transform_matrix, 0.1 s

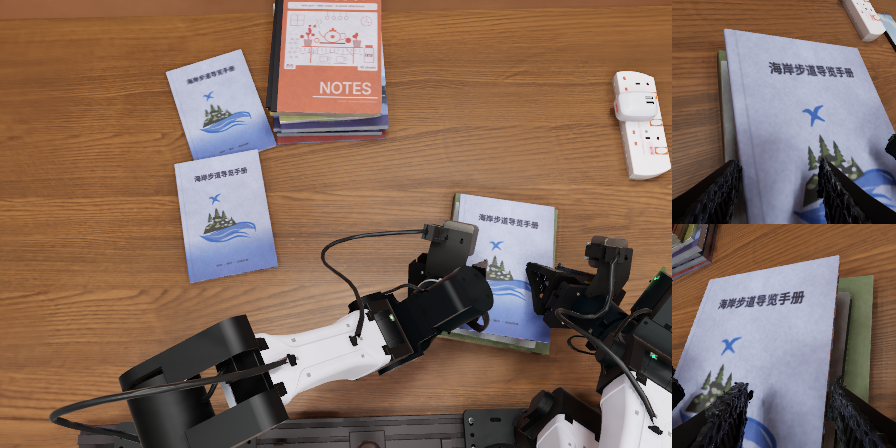R 220 -276 101, 72 27 -64, 0 -92 -39, 43. L 236 -161 96, 58 -55 -61, -37 -84 40, 43. Camera 32 35 897, 32 -1 -95, -3 -100 0
right matrix: 0.689 0.001 0.724 0.220 -0.278 -0.923 0.266 -0.276 0.669 -0.385 -0.636 0.101; gripper: 0.043
left matrix: 0.727 -0.372 0.577 0.236 0.007 -0.836 -0.548 -0.161 0.686 0.402 -0.606 0.096; gripper: 0.043

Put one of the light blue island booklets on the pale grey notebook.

right matrix: 0.656 0.144 0.741 0.215 -0.248 -0.886 0.391 -0.261 0.713 -0.440 -0.546 0.084
left matrix: 0.724 -0.416 0.550 0.228 0.018 -0.785 -0.619 -0.196 0.689 0.458 -0.561 0.090
